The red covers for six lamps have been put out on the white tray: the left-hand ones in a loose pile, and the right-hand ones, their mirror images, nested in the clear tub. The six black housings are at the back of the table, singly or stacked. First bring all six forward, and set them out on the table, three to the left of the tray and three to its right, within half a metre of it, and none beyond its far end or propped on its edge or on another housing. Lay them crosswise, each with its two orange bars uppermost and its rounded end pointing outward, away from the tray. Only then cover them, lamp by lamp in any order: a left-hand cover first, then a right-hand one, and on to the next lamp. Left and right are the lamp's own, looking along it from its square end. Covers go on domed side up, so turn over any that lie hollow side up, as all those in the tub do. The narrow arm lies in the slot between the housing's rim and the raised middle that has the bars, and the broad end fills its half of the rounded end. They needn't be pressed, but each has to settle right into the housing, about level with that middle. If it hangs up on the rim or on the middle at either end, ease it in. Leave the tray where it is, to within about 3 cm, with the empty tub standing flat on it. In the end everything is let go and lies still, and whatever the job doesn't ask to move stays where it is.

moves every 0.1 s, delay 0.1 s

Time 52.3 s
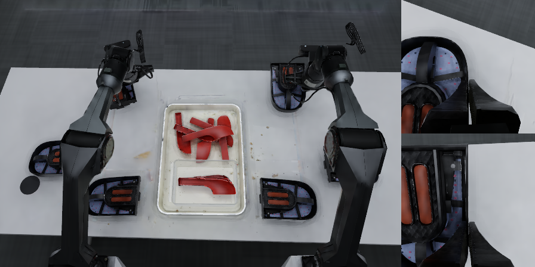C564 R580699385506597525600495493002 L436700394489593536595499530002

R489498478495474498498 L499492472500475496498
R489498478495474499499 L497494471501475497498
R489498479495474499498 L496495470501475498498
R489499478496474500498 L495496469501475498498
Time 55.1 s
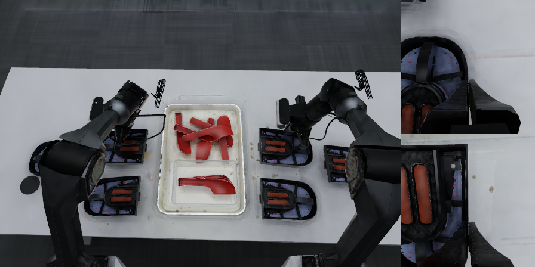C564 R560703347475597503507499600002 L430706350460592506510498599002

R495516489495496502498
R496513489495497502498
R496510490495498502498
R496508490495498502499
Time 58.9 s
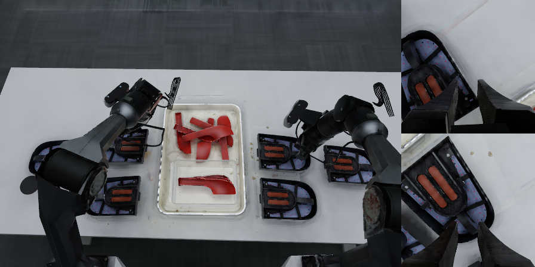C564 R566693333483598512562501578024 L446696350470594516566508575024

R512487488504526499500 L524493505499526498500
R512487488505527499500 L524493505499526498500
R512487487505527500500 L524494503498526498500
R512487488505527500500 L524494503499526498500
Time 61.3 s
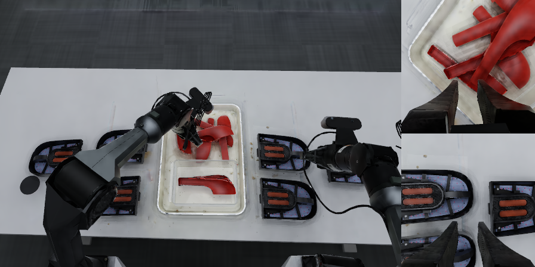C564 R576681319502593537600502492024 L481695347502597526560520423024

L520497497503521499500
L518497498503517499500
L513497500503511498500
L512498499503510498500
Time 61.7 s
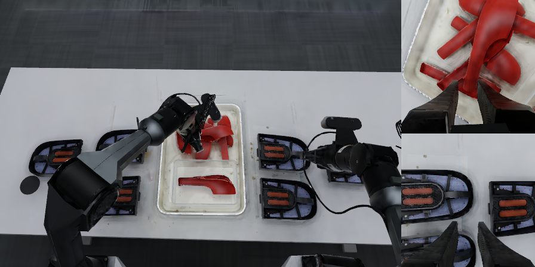C564 R576681319502593537600502492024 L486695346506596526541522411024

L512498499503510498500
L514498499503512498500
L515497499503512498500
L512497499502509498500
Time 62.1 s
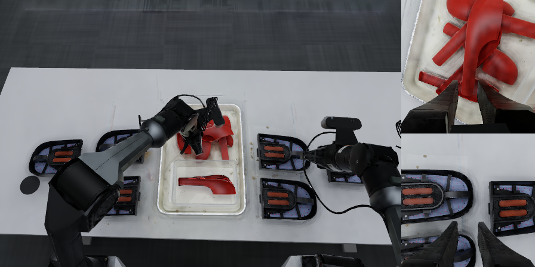C564 R576681319502593537600502492024 L488696345508596527530523407024

L509497500502505497500
L507497501501502497500
L506497502501501497500
L506497502501501497500
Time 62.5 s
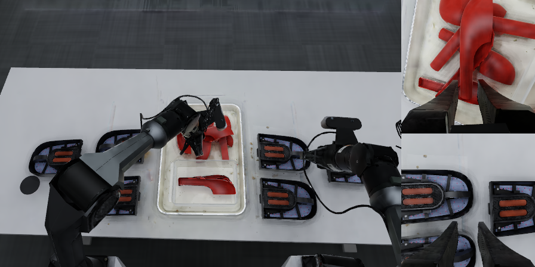C564 R576681319502593537600502492024 L490696345509596526525523406024

L506496502502501497500
L505496503502500497500
L503497502
L502498501
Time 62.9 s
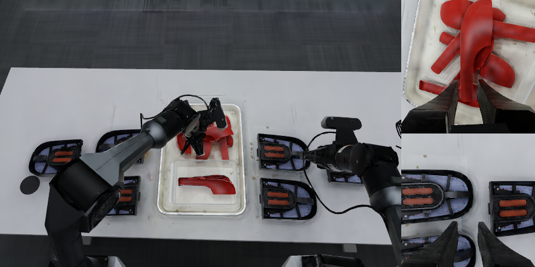C564 R576681319502593537600502492024 L491695345511596527525524406024

hold
hold
hold
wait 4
L502504502495501502512
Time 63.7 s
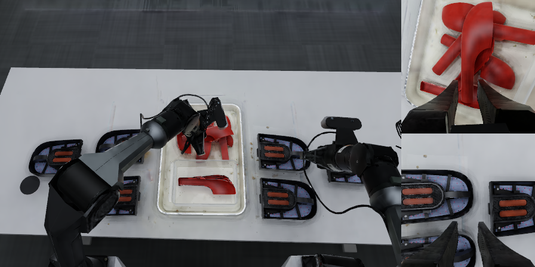C564 R576681319502593537600502492024 L491695345512595528525524406024

L504508505491502503512
L504513507487502504506
L503518506485502505500
L498516503489501505500
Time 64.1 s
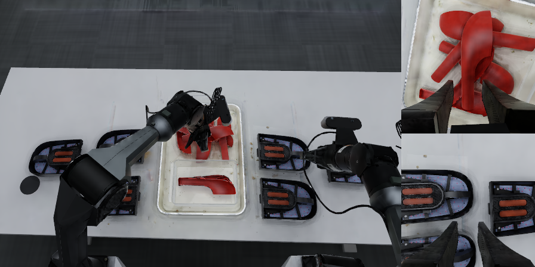C564 R576681319502593537600502492024 L495696347512597520522517404035

L497515501492500504500
L497515501495500503500
L498515502496499502500
L497515502496499502500
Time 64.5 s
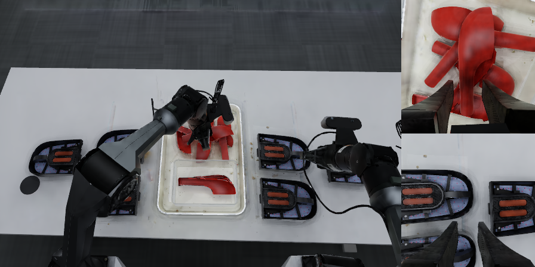C564 R576681319502593537600502492024 L495700348509599513521511403035

L497513502497499502500
L497513502497500502500
L497513502497500502500
L497510502497500501500
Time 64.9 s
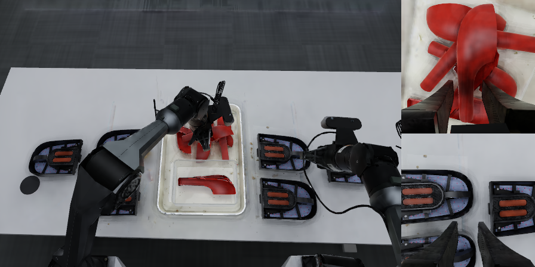C564 R576681319502593537600502492024 L495703348509599512521510403035

L497508502
L497505502
L497505502
L496504501
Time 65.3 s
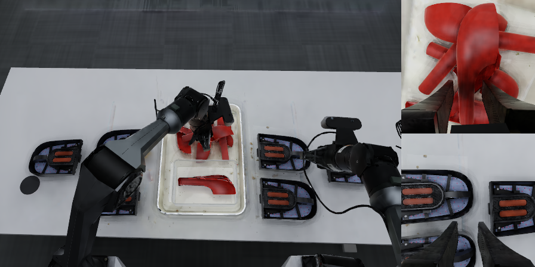C564 R576681319502593537600502492024 L496704348509599511520509403035

L496505501
L496504500
L498502500
hold
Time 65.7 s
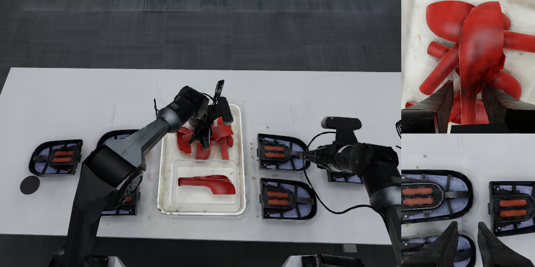C564 R576681319502593537600502492024 L495705349509599510521508403035

hold
hold
L500500500500500500464
L500500500500500500464
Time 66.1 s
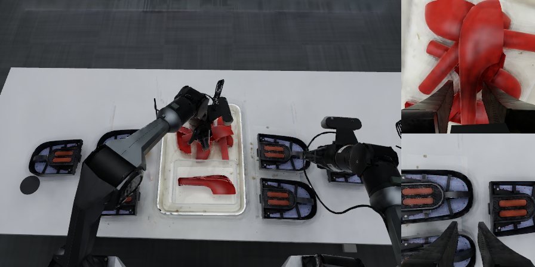C564 R576681319502593537600502492024 L495705349508599510521508403029

L500500500500500500478
L500500500500500500478
L500500500500500500478
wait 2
L500492500501500500490
L500485500502500499490
L501473500503500498490
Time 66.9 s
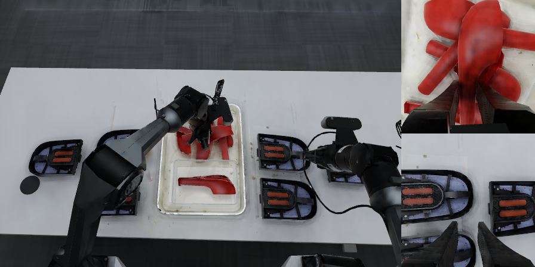C564 R576681319502593537600502492024 L495705349508599509521508403022

L502462501504500497490
L502468501504500497490
L501479501503500498490
L501489500
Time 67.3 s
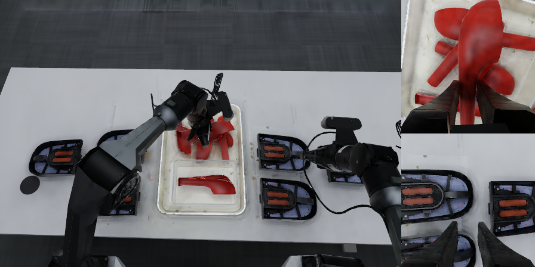C564 R576681319502593537600502492024 L495697349510599512521510403022

L500493500
L501494500
L501494501
L501494500
L500496500
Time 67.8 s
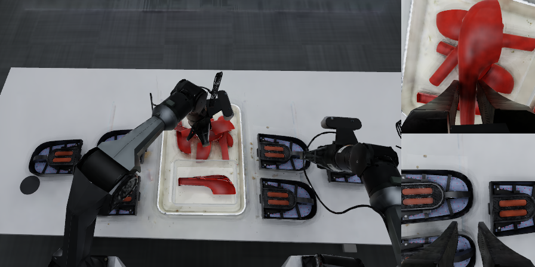C564 R576681319502593537600502492024 L495696349510599512521510403022

L500497500
hold
hold
hold
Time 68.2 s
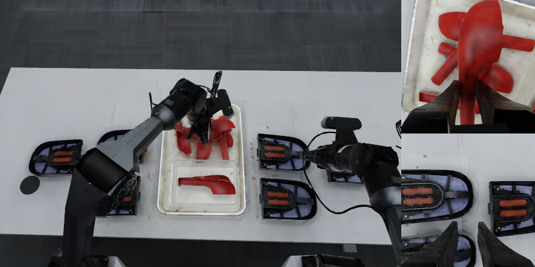C564 R576681319502593537600502492024 L495695349511599513521511403022

R491501502498494498530 L487499505499494499490
R482502504496489496530 L475497509498487498490
R474503506495484494516 L464495513496481497490
R471505507494482494500 L459495513496478497490
